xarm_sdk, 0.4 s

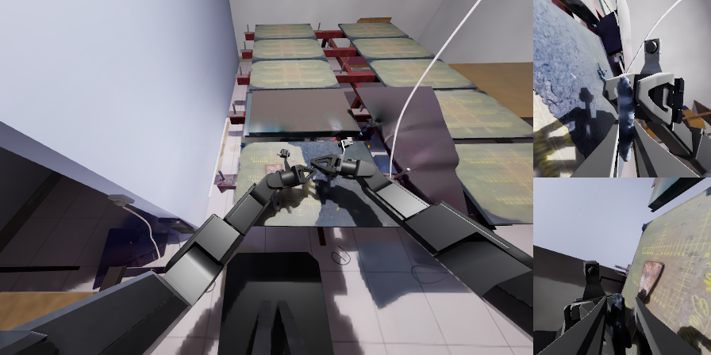R 554 -153 117, 37 92 -13, 32 -26 -91, 29. L 518 -143 105, 33 -93 -14, -33 -26 91, 13. Base. Camera 217 23 573, 52 1 -86, -1 -100 -2
right.set_servo_cartesian([554.3, -152.5, 116.5, -98.2, -22.8, -18.6])
right.set_gripper_position(246)
left.set_servo_cartesian([517.7, -143.4, 105.1, 99.0, -23.1, 15.8])
left.set_gripper_position(111)
base.move(0.0, 0.0, 0.0)

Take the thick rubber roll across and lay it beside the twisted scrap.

right.set_servo_cartesian([553.0, -153.9, 118.9, -97.9, -23.3, -18.2])
right.set_gripper_position(268)
left.set_servo_cartesian([516.6, -142.6, 106.2, 99.0, -23.3, 15.4])
left.set_gripper_position(66)
base.move(-0.1, -0.3, 0.0)
